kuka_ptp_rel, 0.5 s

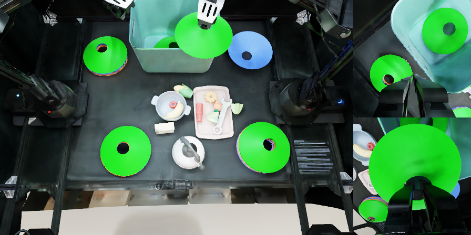R joints -23 8 -20 0 94 -3, 156 -80 270, 4 11 -99, 95 -32 1, 7. L joints 39 -4 3 1 83 -14, 228 196 239, 12 -9 -99, -61 -79 0, 0. Camera -318 18 814, 31 -1 -95, -1 -100 1

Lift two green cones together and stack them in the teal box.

R: PTP_REL {A1 -3.72, A2 12.21, A3 -17.04, A4 -0.12, A5 4.60, A6 2.01}
R: GRIP(45.2)
L: PTP_REL {A1 4.22, A2 -6.68, A3 8.51, A4 0.51, A5 -2.22, A6 -4.88}
